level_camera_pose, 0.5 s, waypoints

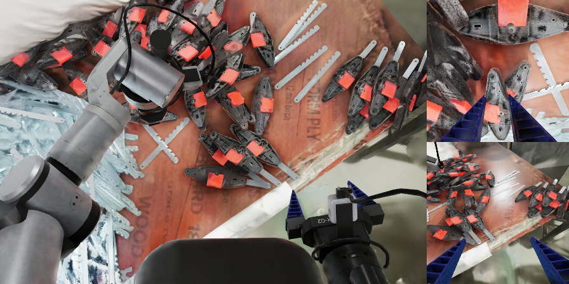R 201 1003 120, -14 55 82, 99 1 16, 103. L -138 1123 320, -3 100 9, 28 10 -96, 35. Camera 1155, 0 98 21, 100 0 0
R550751280486555582599501516103 L466781330497600509528510404035

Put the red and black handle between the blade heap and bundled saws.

L466777330497600509528510404000
